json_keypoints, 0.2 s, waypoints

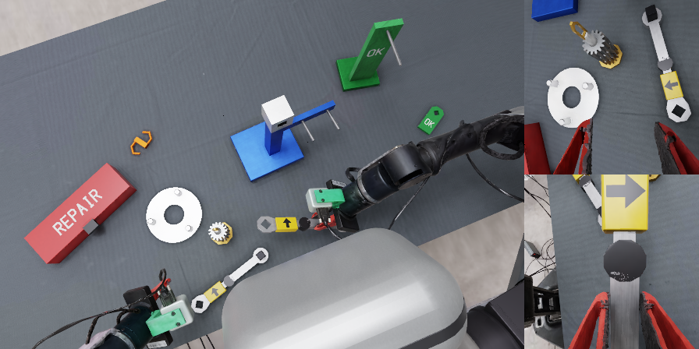R 228 -105 121, -8 66 -75, 92 -24 -30, 17. L 211 218 193, 29 -48 -83, -94 -1 -33, 40. Camera 204 34 919, 21 -9 -97, -39 -92 0
{"right": {"points": [237.3, -183.8, 210.9, 210.8, -100.5, 126.6, 245.4, -109.3, 115.3]}, "left": {"points": [176.3, 275.4, 292.3, 183.0, 217.7, 183.1, 239.7, 218.3, 202.8]}}

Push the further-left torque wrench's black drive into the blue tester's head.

{"right": {"points": [239.1, -183.6, 217.8, 219.2, -96.0, 137.6, 237.4, -100.4, 130.7]}, "left": {"points": [182.8, 210.1, 273.9, 194.5, 143.9, 170.1, 239.6, 124.7, 204.8]}}
